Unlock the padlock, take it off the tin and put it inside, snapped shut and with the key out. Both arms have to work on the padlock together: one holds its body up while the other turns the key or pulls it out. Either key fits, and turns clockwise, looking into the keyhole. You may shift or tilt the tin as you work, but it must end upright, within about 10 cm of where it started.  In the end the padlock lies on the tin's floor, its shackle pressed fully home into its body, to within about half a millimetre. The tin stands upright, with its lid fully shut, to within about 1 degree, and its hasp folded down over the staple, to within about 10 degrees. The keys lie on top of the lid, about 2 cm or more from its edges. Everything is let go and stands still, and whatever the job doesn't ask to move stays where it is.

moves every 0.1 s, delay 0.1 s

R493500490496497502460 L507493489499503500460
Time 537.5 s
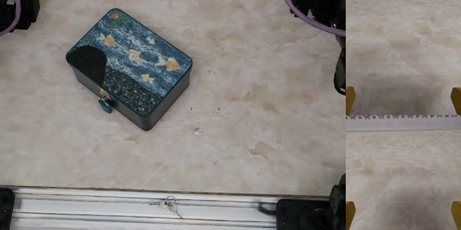C568 R568654374501539592600502498093 L426663377509549587600498490093

R486500480492493503460 L514485478498505501460
R481498471489490505460 L519477469498507501460
R476497467487488506471 L523471467499509501479
R473504463484487506481 L522477465496508502489
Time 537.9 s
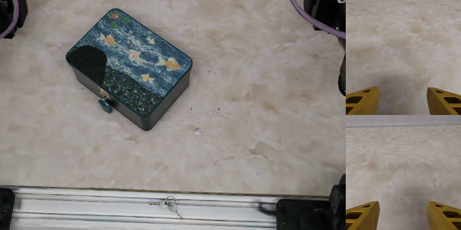C568 R567652369497544590600503501037 L430658371513549586599498486040

R470511461481486506495 L521485462493508503500
R469512459480486505500 L520491459492508504500
R469509459481486505500 L517493458492507504500
R470504461482486505500 L516494459492506504500
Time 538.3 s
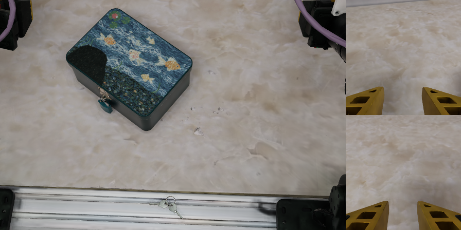C568 R559653359486556582599509511026 L438649360523550584597499474035

R471499462482487504500 L516499458492505504500
R471496463483487503500 L516502458492505504500
R471494463483487503500 L515502459494504503500
R472495461483488502500 L513505460494503503500
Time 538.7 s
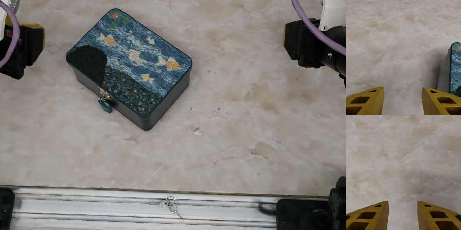C568 R551654349475568569597514521026 L446647346531555578593500463035

R473496460482489501500 L511507460495502503500
R473495459483489501500 L510510461495501503500
R474494458483490500500 L509514463496500503500
R475494457482491499500 L508517465496499503500
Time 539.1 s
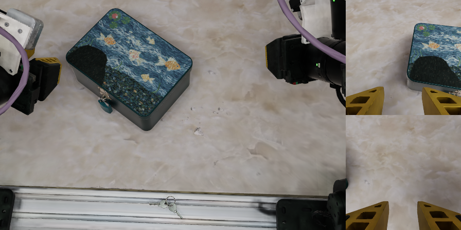C568 R543654338468578554594518530026 L454648332539558571587501452035

R477493458483492498500 L506518469497498503500
R479493458483493496500 L504522480497498502500
R480495457483494493500 L502528491498498502500
R483495460484495493500 L502529499499498501500
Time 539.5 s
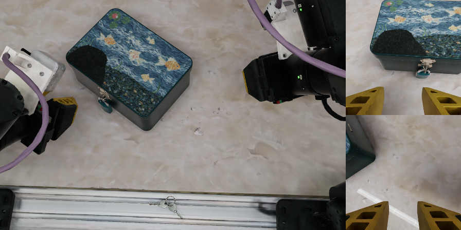C568 R533653327463585537589522539026 L459655320543563565583501444035

R484497460484496491500 L509528501500501499500
R485498460484497489500 L517522503501504495500
R485497461485496489500 L521519504501506493500
R486500461485497488500 L521506504502505491500
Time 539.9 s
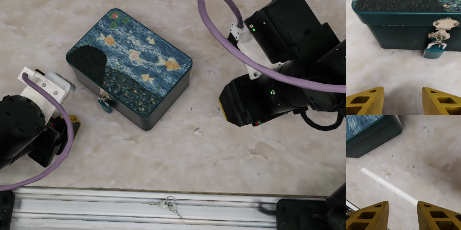C568 R524653315466592519586522546026 L458670319537570561582506443035

R487502461486497486500 L519493505504504490500
R488503464487497486500 L517484506505502490500
R488507465488497485500 L513486505504502492500
R489510465489497484500 L509490504503501495500
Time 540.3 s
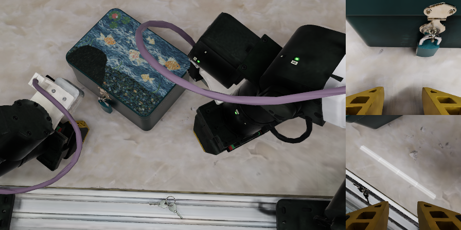C568 R516655303475597504584520551026 L461673319541569560581503441035

R491509470490497485500 L507491503503501496500
R491510470491497484500 L505493503502501496500
R491509471492497484500 L504495502
R491509470493496484500 L502496501
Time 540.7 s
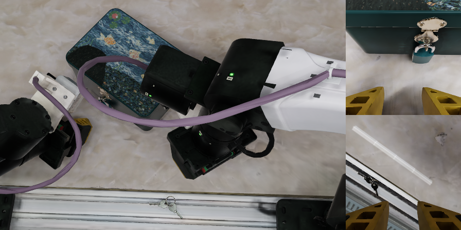C568 R510660295488599493582514555026 L462671319544567560580501440035

R498505479495498487500
R502503483496499488500
R503502484496499488500 L499501500
R502502482496498488500 L498502500
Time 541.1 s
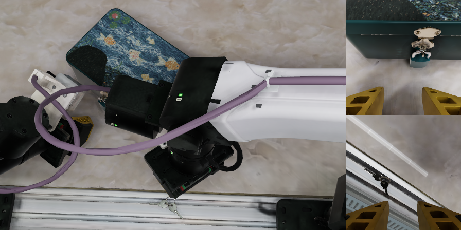C568 R506663289497599489581509558026 L463670320546565561580500440035

R503502483496499488500 L498502500
R505500485497499489500 L499502499
R506500486497500490500 L499502499
R506499487497499490500 L499502499
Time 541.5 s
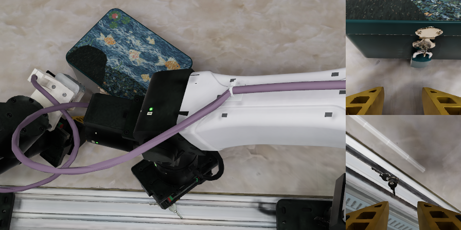C568 R503665286503599488579505561026 L463670320545565561580500440035

R507499487497499490500 L499502499
R506499487497499489500
R509498489497500490500
R510497491497500491500
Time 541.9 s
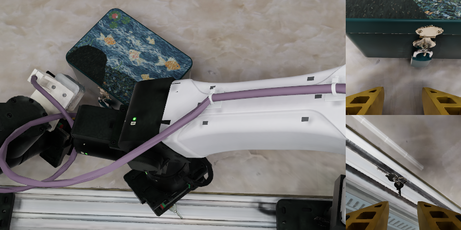C568 R501666284507599487578503562026 L463670320545565561580500440035

R512496493497501492500
R512496493497501493500
R511496493497501493500
R511496493497501493500
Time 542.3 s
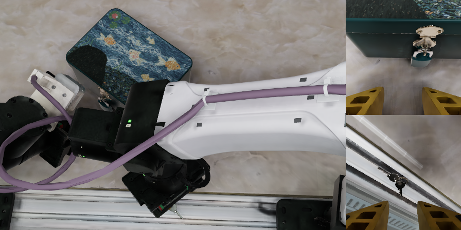C568 R501667283508599487578502562026 L463670320545565561580500440035

R510496493497501493500
R509497495498500495500
R508498496499500496500
R506499498
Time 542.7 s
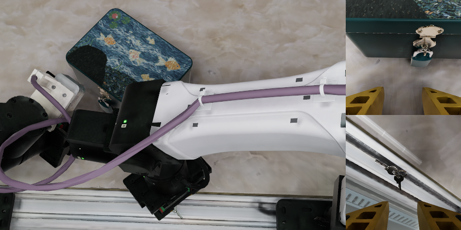C568 R503666282512598485579500562026 L463670320545565561580500440035

R503500499
hold
hold
hold
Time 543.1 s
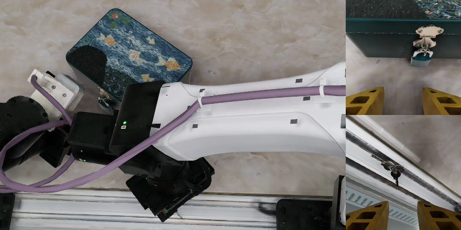C568 R504666282514598484579499562026 L463670320545566561580500440035

R497509500500498500500
R495515499500497500500
R495516499500497501500
R492518500500496502500
R492517501500496504500
R493519500500495503500
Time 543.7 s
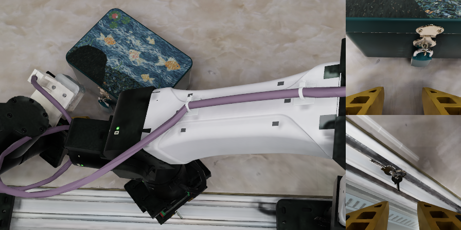C568 R503669281516597484578497562026 L463670320545566560580500440035

R494518500500495503500
R495515500500495503500
R496515500500496503500
R498514501500496502500
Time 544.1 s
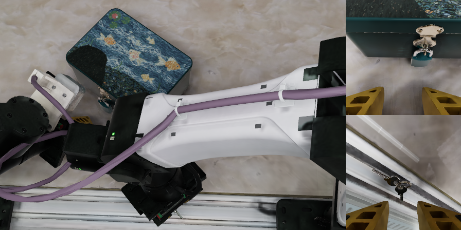C568 R502672281516597484577498564026 L463670320545566560580500440035

R498515501500497502500
R498515501500497502500
R499513500500497502500
R499510500500497502500
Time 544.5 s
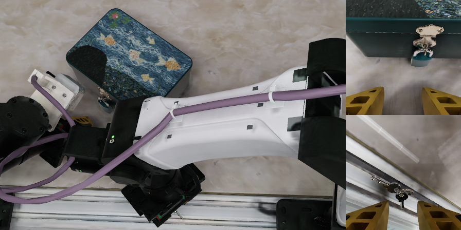C568 R502674281516597484577498564026 L463670320545566560580500440035

R499508500500497502500
R499507501501497502500
R499507501500497502500
R499507501500497502500
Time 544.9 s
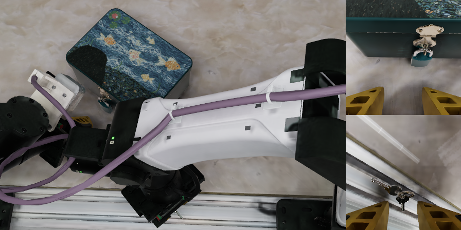C568 R502675281516597484577498564026 L463670320545566560580500440035

R499506501
R499504501
R499502501
hold
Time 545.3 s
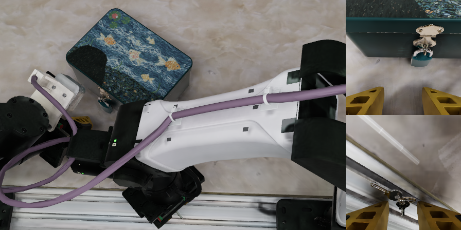C568 R502676281515598484575499566026 L463670320545566560580500440035

hold
R500501501501500500494
R500501501501500500494
hold
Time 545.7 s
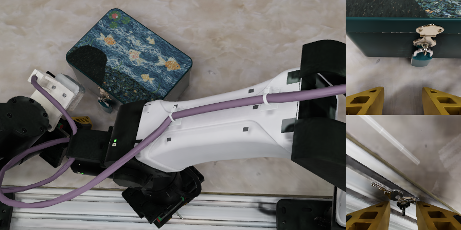C568 R501676281514598484575500566022 L463670320545566560580501440035

hold
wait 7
R501501501501500500494
R501501501501500500494
R502501502
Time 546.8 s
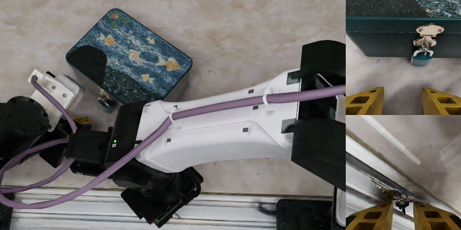C568 R501676280514598483575501566016 L463670320545566560580501440035

R503501503
R503501503
R503501503
R503501503
R503501503
R503501502
R503501503
R503501503
R503501503501501499494
R503501503501501499494
R503501502
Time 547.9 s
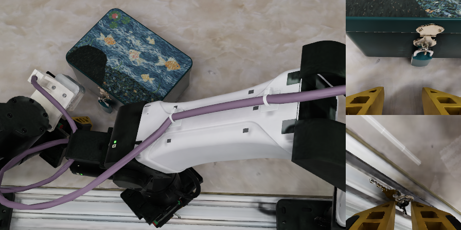C568 R501676280513598483575501566013 L463670320545566560580501440035

R503501502
R503501503
R503501503501500499488
R503501502
R503501502
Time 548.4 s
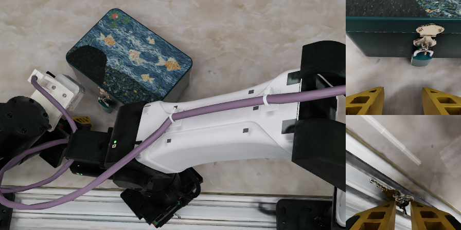C568 R501676280513598483575501566012 L463670320545566560580501440035

R503501503
R503501503
R503501502
R503501502
R503501503
R503501503
R503501503
R503501502
R503501502
R503501502
R504495503503493501490
R505489504505485502490
R506484505508478504490
R506479506509475505490
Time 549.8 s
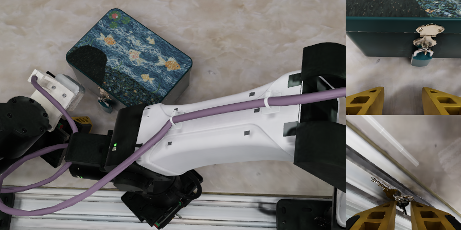C568 R501676280514598486570500572012 L463670320545566560580501440035

R506474508509474505490 L511500502
R505470508508473505490 L522501504
R509471509508473504490 L529500509
R512473509508472503490 L538490515503499493500
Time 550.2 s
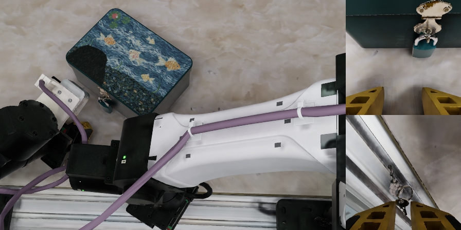C568 R502672282511599498550496587012 L463675319540570559579505439035

R515476511509472502490 L534490518504499490500
R516479513509472501490 L529494518504499491500
R516480514509472500490 L523496516503499492500
R516481515510472500490 L518498513501500494500
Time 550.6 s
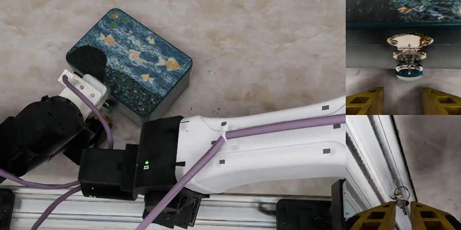C568 R506668284508599509526489596012 L470676323541568560580504440035

R515481515510471500490 L512498508500501496495
R515481514510471500490 L509498504500502497495
R513481515511472499490 L508498502499503498492
R513481515511472499490 L508498502499502498494
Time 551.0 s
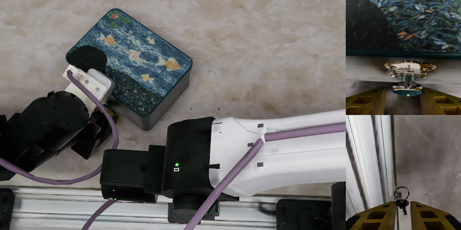C568 R511665288505598520499480598012 L472676325542566562581503442030

R513482515512472498490 L507498501499502498491
R513482515512472498490 L507498501500502498493
R511482515511474498490 L506498501500502499476
R509483514510477498490 L506498501500502499477
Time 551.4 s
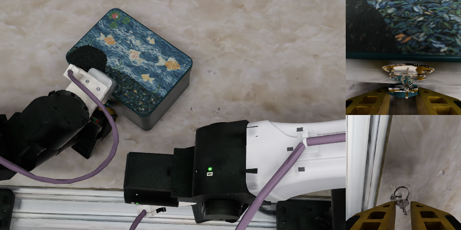C568 R515662292501595531473471592012 L473676325543566562581502441023

R507484512509480498490 L505498500500502499478
R505487509507486499490 L504498500
R504488507506488499490 L503498500
R504488507506489500490 L503498500
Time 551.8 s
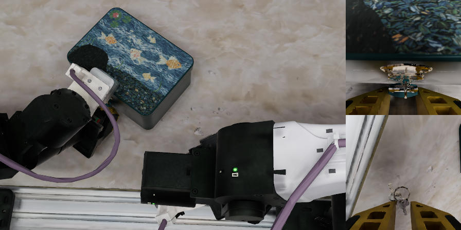C568 R518660295498593538456466583012 L473676325543566561580502441023

R505487507506488500490 L502498500
R505486508507488500490 L502498500
R503487506506490500490 L502498500
R501489504504493501490 L502498501
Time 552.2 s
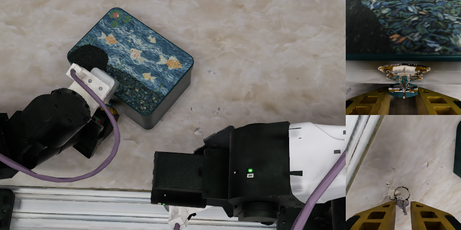C568 R520659296497591542447463576012 L473676325544566561580502440023

R500491503502496501490 L501498501
R500491502501498502490 L501498501
R499491502 L501498501
R499491502501499503490
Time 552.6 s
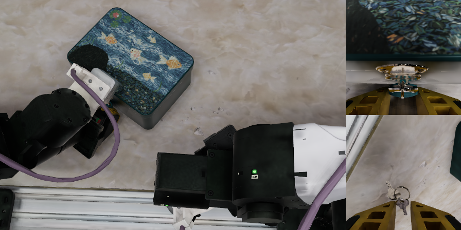C568 R520658297496590543443462573012 L474676325544566560580501440023

R500492501
R500495501
R500497501
hold
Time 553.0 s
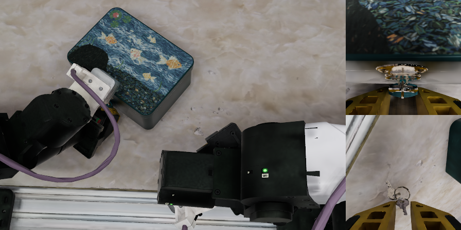C568 R520657297494590544443460572012 L474676325544566560580501440023

hold
R499498500
R498498500
R498498500
R498498500
R498498500
R498498500
R498499500
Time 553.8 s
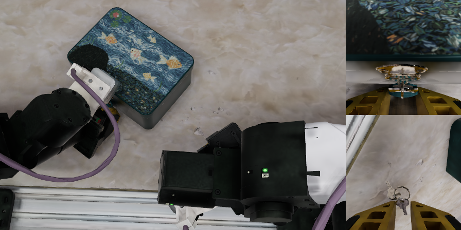C568 R520657297494590544443461572012 L474676325544566560580501440023

hold
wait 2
L500500500500499500514
L500500500500499500505
hold
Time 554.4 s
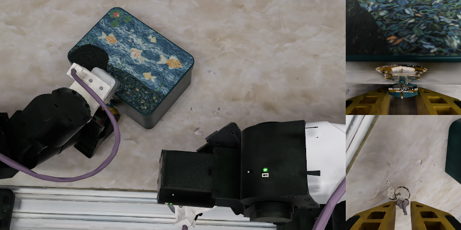C568 R520656297494590544443460572012 L474675325545566561580501440027

L497502500
L496503500
L496503500
L496503499
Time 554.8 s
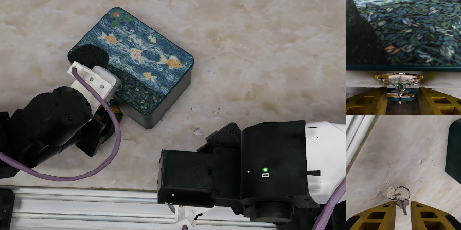C568 R520656297494590544443460572012 L475675325545565561580501440028

L497503500
L498502501
L499502501
L500502501
hold
L500502501
L499502501
L499502500
L499503500
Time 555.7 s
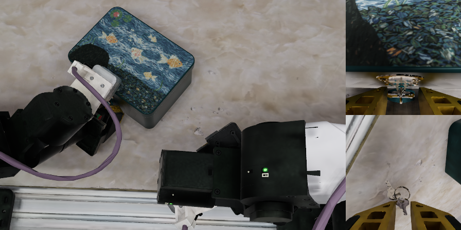C568 R520656297494590544443460572012 L475674326545565561580501440028

L498503500499500501472
L498503499499500501472
L498503499499501501478
L498503498499501501478
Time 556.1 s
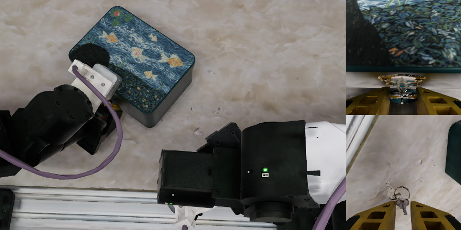C568 R520656297494590544443460572012 L475674326545565562581501441023

L499503498499501501478
L499503498
L499503498
L499502498
L499502498
L499502498
L499502498
L499502498
L499502499
L499502499
L500498497496495503490
L502494495492490506490
L503489493488486508490
L501484492486483508490
L497481494486481508490
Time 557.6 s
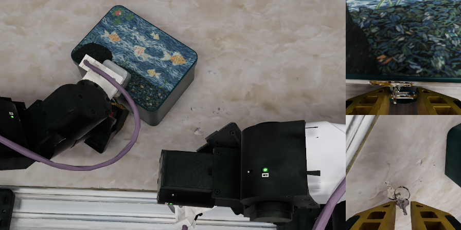C568 R520656297494590544443460572012 L477673325537573557584500445023

L495481494486481508490
R493499501504494498490 L494482493486483508490
R485499502509488495490 L494485490484485509490
R479498503512482494490 L495487488482487509490
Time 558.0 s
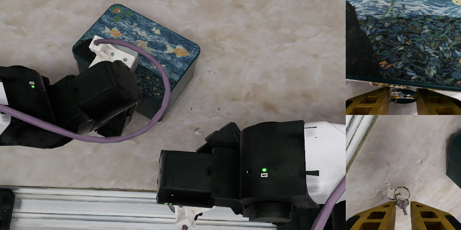C568 R520657297494589545441460571012 L479666324524583550591499459023

R474497504514479494490 L497487488480488508490
R473495505515478495490 L497488487479490507490
R472494505516477494490 L496489488479490507490
R471494505516477494490 L496490487478492507490
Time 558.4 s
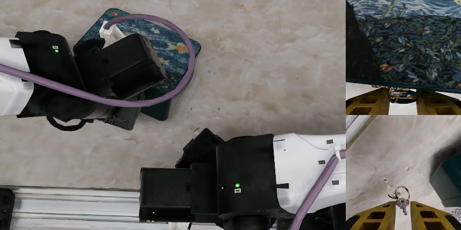C568 R514657299492584554426459553012 L481662322514592535595498468023

R471494505516477494490 L498490486477494507490
R471495505516477494490 L498492485476496506490
R470496505517476494490 L498493484476497506490
R466499505511486489490 L498495484476499505490
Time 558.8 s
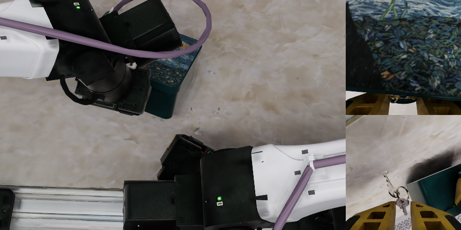C568 R506656300485577562413460529012 L483659320508598516597496475023

R462503506505497484490 L499495483476501505490
R461505506501505481490 L499495484476503504490
R471506507499508481490 L499494484478504504490
R492508507499508481490 L497495484481504504490
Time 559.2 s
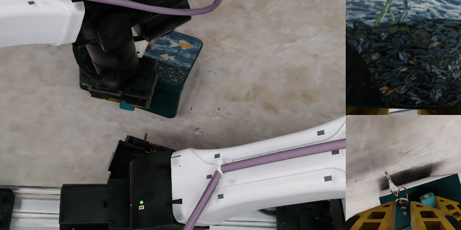C568 R489656302490575565408469522012 L485658319505600495597494477023

R503509507498509480490 L495497485487503504490
R507510506497509479490 L494498486491502503490
R506509505496510481490 L493498488494502503490
R510508503496509483490 L494498490495501503490
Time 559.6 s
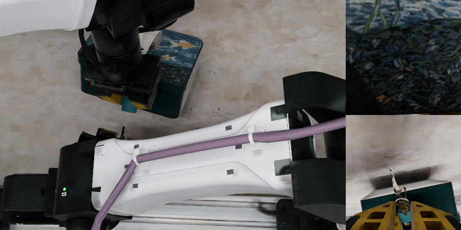C568 R482658304504576565406481528012 L485657318504599485597493476023

R514507502496508483490 L494498491496501503490
R515506502496508483490 L495498493497501503490
R514506503496508483490 L497499495498501502490
R514507503497508483490 L499499498
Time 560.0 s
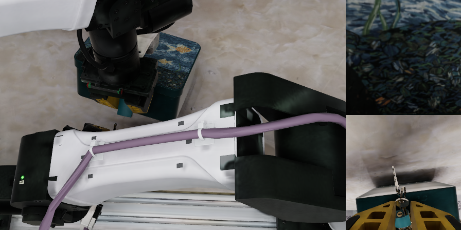C568 R479659306515577563406490534012 L484657316501598482597494476023

R515506503497508483490
R517505501497507485490
R519504500497505487490
R521503498497504489490
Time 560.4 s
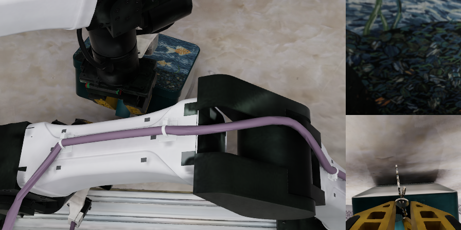C568 R477659307523576561408497538012 L483657315500598481597495476023

R519504498498503490490
R517504498498503491490
R516504498498503492490
R514504499498503493490
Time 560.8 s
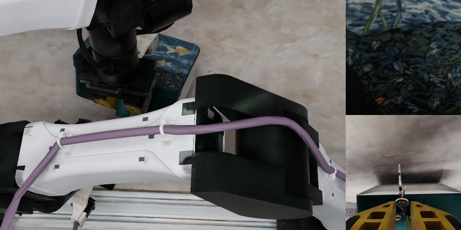C568 R479659307526576560408501539012 L483657315500598481597495476023

R511502499499502495490
R507501500499501496490
R504501500
R502501500
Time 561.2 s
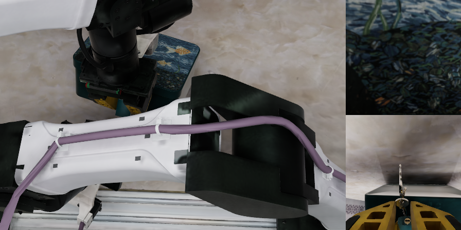C568 R482660307531575558409506541012 L483656315500598481597495476023

hold
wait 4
R497496502
R495493504
R496493504
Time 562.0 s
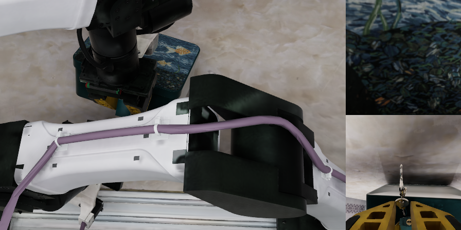C568 R482660307532575557409507542012 L483657315500598481597495476023

R498496504
R501498502
hold
hold
